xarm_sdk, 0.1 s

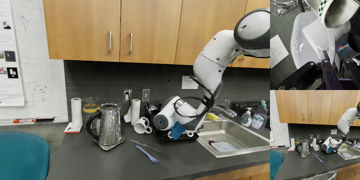R 578 -173 276, 43 -84 -32, 34 48 -81, 18. Camera 55 516 670, 80 -54 -26, -55 -84 6
arm.set_servo_cartesian([577.7, -172.8, 276.3, -111.6, 29.9, -164.0])
arm.set_gripper_position(174)

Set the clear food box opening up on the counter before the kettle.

arm.set_servo_cartesian([581.1, -175.0, 271.6, -113.0, 29.9, -164.3])
arm.set_gripper_position(173)
